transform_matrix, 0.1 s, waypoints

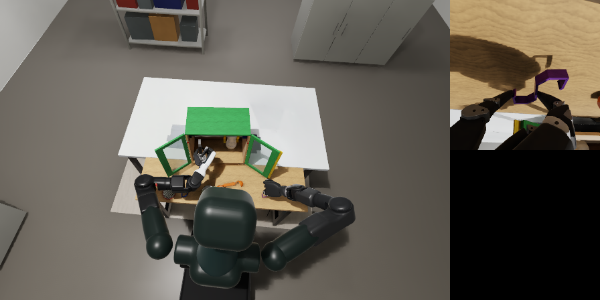R 381 -257 31, 50 10 -86, -20 98 0, 30, tips 21 68 204, 17 119 202, 3 69 135, -20 76 137, -43 84 138. L 519 146 197, 85 51 -12, 50 -86 -14, 17, tips 7 92 184, 9 132 180, 20 97 133, 42 104 129, 65 111 125. Camera -82 -16 1277, 49 2 -87, 9 -100 2
right matrix: -0.845 -0.200 0.497 0.381 -0.172 0.980 0.101 -0.257 -0.507 0.000 -0.862 0.031; gripper: 0.030; thumb: 0.021 0.068 0.204; index: 0.017 0.119 0.202; middle: 0.003 0.069 0.135; ring: -0.020 0.076 0.137; little: -0.043 0.084 0.138
left matrix: 0.177 0.497 0.849 0.519 -0.056 -0.856 0.513 0.146 0.983 -0.139 -0.124 0.197; gripper: 0.017; thumb: 0.007 0.092 0.184; index: 0.009 0.132 0.180; middle: 0.020 0.097 0.133; ring: 0.042 0.104 0.129; little: 0.065 0.111 0.125

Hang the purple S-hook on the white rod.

right matrix: -0.844 -0.200 0.498 0.381 -0.173 0.980 0.100 -0.257 -0.508 -0.002 -0.861 0.032; gripper: 0.000
left matrix: 0.165 0.493 0.854 0.523 -0.083 -0.856 0.510 0.150 0.983 -0.155 -0.100 0.204; gripper: 0.000
